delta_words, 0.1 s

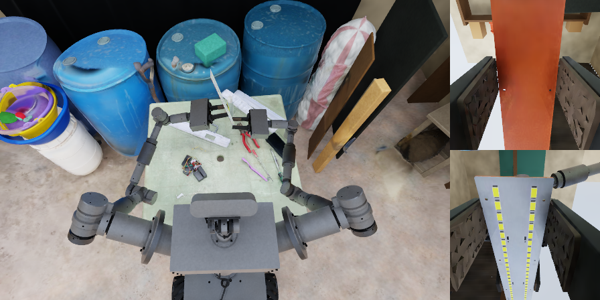R 49 1071 709, -100 -8 -3, 3 1 -100, 38. L 1 965 708, 97 -25 1, -2 -1 100, 38. Camera 1326, 0 89 46, 100 0 0

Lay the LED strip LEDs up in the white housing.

R right 0 close 8 L close 4
